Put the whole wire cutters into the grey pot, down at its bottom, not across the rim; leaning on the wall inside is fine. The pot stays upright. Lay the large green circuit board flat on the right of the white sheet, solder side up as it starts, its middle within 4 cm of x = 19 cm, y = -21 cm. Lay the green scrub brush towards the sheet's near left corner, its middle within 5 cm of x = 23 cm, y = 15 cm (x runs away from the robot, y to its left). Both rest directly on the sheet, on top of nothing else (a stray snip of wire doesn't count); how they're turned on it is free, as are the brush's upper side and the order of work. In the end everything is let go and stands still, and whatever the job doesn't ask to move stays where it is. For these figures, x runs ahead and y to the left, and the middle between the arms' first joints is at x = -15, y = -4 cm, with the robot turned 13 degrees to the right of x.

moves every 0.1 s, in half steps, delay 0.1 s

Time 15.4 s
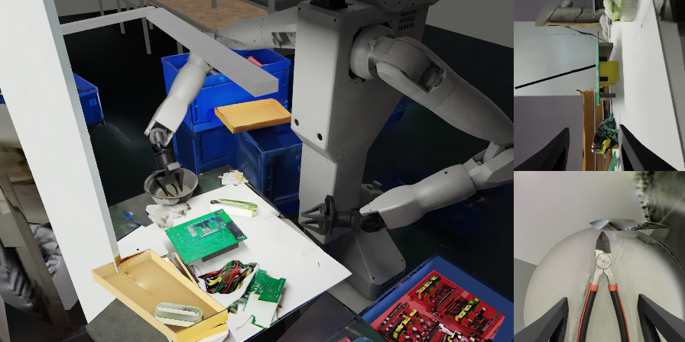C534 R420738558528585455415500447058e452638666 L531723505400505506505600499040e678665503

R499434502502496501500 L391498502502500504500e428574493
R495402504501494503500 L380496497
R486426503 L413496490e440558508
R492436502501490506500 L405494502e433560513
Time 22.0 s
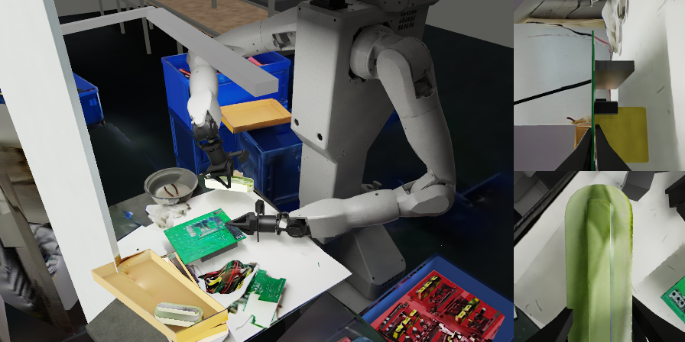C534 R473710539533594493479500402039e446644648 L473726504400502506502600500002e632698507

R536428435500504500490
R549454401
R563474372496502499490 L502488501
R567484367 L502476504
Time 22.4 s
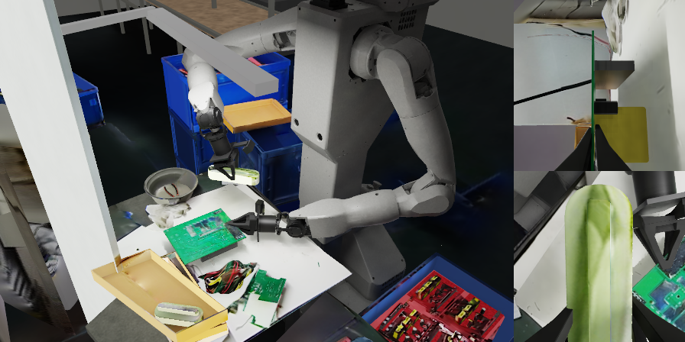C534 R480697527533594492476500403039e443643638 L473726504400503506503600500002e633698507

R569488363498504499490e502538352 L508468524501502503499
R575490358e510536344 L515462543502504504499
R591492356500504500490e522534337 L533468563501514506499
R606494354e531532331 L552478578498522506499
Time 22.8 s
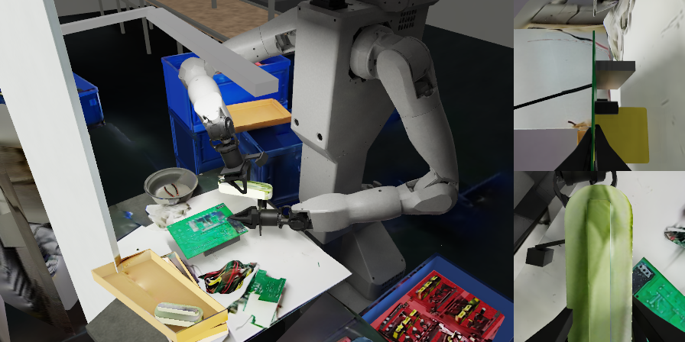C534 R490696506533594491473500404039e443649616 L475723510400505509505600501002e636697508

R626496358500504500490e542534331 L562484580498526506499
R642500362501504498490e555536330 L566490577499526504499
R658506370499504497490e569540335 L565490576499526504499
R671510373498506499490e581542338 L563484578499526504499
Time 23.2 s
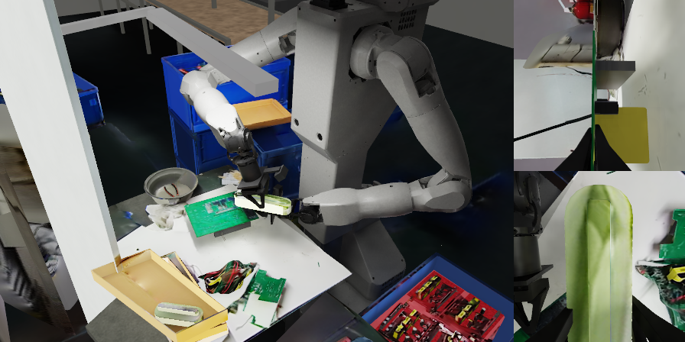C534 R504696488532594490471500404039e448654595 L488723527404505526505600499002e645692505

R669536382498506499490e594554354 L555482570501524506499
R668564395501506498490e608564370 L548484561503522507499
R636608418501506498490e609578412 L531498537501512506499
R604642442501506498490e604586449 L516508520501506506499
